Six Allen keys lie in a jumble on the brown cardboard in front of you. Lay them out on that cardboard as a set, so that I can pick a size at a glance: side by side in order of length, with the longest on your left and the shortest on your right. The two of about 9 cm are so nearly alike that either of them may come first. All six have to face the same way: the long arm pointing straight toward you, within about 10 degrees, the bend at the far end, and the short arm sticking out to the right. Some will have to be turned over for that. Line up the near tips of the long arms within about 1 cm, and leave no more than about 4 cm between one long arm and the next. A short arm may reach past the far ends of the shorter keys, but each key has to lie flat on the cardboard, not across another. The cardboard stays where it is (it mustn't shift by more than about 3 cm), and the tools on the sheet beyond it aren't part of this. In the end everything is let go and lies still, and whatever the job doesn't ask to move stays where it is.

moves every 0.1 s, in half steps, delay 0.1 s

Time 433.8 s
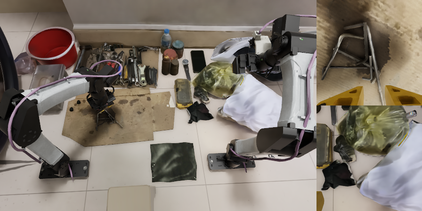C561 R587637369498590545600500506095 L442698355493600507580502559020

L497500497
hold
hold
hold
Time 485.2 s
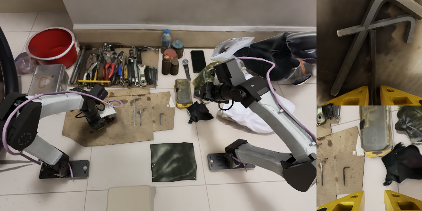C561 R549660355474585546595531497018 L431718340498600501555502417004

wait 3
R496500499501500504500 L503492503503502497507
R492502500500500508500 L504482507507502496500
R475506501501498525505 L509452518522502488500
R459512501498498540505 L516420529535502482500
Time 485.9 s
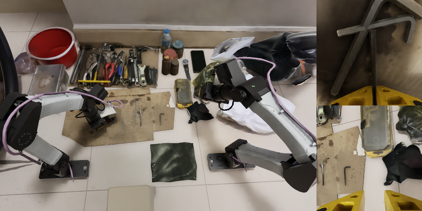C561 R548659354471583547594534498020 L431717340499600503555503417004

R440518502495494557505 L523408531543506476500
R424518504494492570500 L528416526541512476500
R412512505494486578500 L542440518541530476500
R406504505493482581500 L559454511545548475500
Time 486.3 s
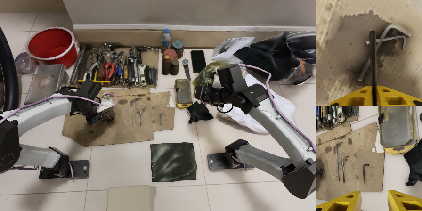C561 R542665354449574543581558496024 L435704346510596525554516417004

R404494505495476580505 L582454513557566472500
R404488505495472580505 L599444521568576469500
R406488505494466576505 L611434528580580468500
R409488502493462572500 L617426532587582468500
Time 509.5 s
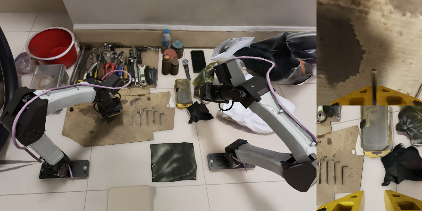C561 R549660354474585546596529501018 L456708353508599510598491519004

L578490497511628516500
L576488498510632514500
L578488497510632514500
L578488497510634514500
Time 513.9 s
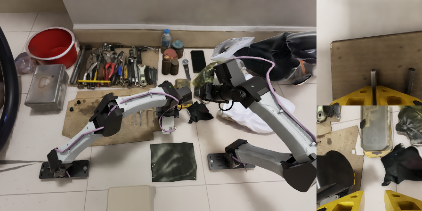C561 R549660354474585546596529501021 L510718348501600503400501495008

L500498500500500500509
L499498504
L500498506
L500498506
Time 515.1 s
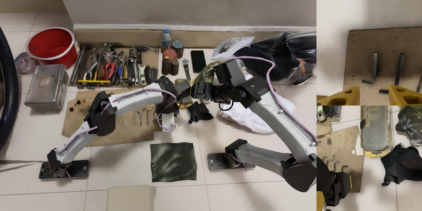C561 R549660354474584547596529501094 L510706347508600505402509482036

L461418525497384480527
L459414532496374476519
L461412531493370475528
L462414527491368474519
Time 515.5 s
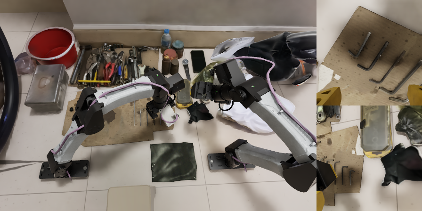C561 R549660354474584547596529501094 L503696349509599508426512433071

L463414525489368474522
L458418522487368475513
L458418520485368475507
L453418519484368473500
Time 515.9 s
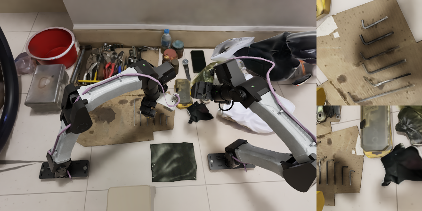C561 R549660354474584547596529501094 L498685351514599510480513403093

L457422518485378475500
L461430515485388475500
L475446513488416480500
L484462511492440486500
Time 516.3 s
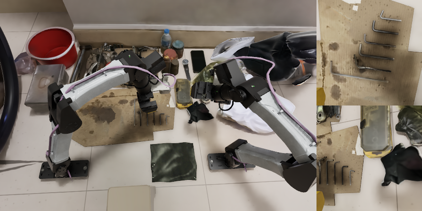C561 R549660354474584547596529501094 L492675352517598511532505406093

L492476510497464490500
L499478513502478491500
L502478514504486491500
L502476516506490490500
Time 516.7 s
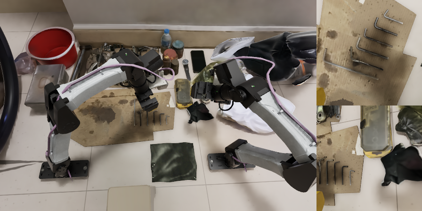C561 R549660354474584547596529501094 L491675351515598509543502410093

L502476516506492490500
L504476515506494490500
L503480512506496492500
L506484507505498495500
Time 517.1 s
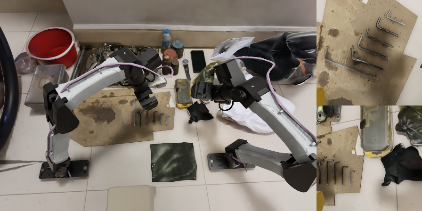C561 R549660354474584547596529501094 L491673353517598510547501412093

L505490505
L505498503
L502504501
L500506500
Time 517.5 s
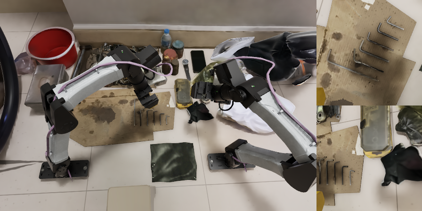C561 R549660354474584547596529501094 L491671353519597512547501412093

L500506500
L500506500
L499506498
L500506500
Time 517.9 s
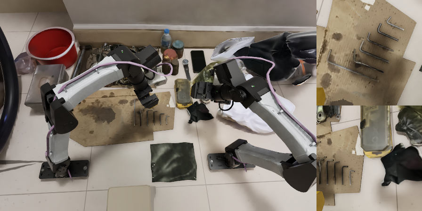C561 R549660354474584547596529501094 L492671353519597512547502412093

L500506500
L499506498
L500506500
L500506500
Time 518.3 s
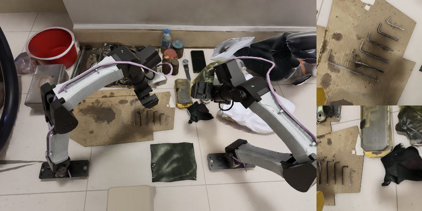C561 R549660354474584547596529501094 L492671353519597512547502412093

L500506500
L500506500
L500506500
L498506501
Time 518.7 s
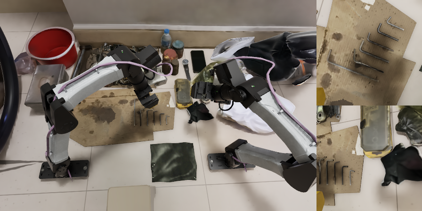C561 R549660354474584547596529501094 L492671353519597512547502412093

L500504500
L500504500
L499504498
L500504500
L500504500
done
